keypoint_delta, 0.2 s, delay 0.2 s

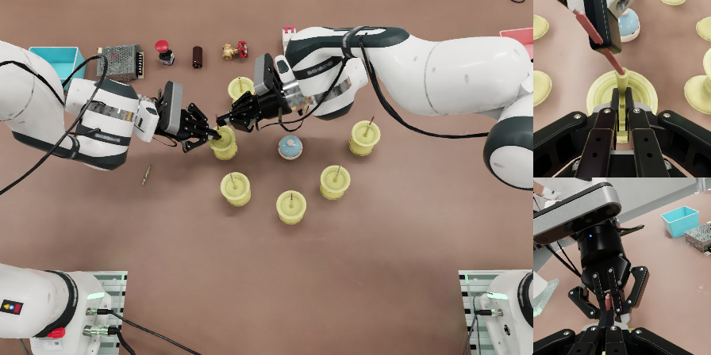R -145 901 455, -91 38 -15, 1 38 93, 3. L -170 959 444, 79 61 -1, -1 0 -100, 7. Camera 1051, -4 95 32, 100 4 0

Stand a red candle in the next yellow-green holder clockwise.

R499502493500508511500501504 L500502501498502508498502493
